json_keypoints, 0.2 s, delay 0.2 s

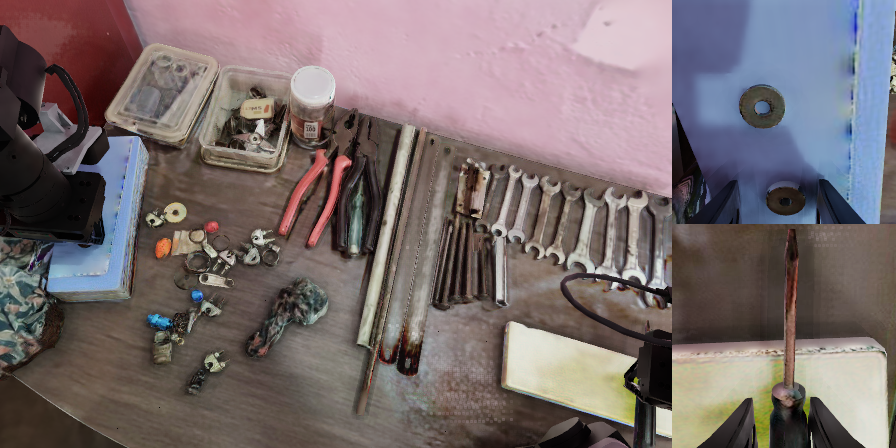R 82 -381 31, 7 -3 -100, -41 -91 0, 28. L 311 235 54, 1 2 -100, -17 -98 -2, 38. Camera 62 -8 561, 42 -9 -90, -11 -99 5
{"right": {"points": [74.2, -377.4, 151.1, 92.1, -358.9, 31.5, 72.3, -402.5, 31.4]}, "left": {"points": [309.5, 233.0, 173.9, 305.6, 206.9, 53.4, 315.7, 263.6, 54.5]}}

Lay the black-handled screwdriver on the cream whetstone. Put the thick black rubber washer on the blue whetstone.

{"right": {"points": [83.4, -384.8, 207.3, 109.0, -374.3, 88.0, 88.8, -419.2, 89.9]}, "left": {"points": [331.3, 201.9, 238.6, 324.8, 174.9, 118.2, 349.5, 227.9, 119.2]}}
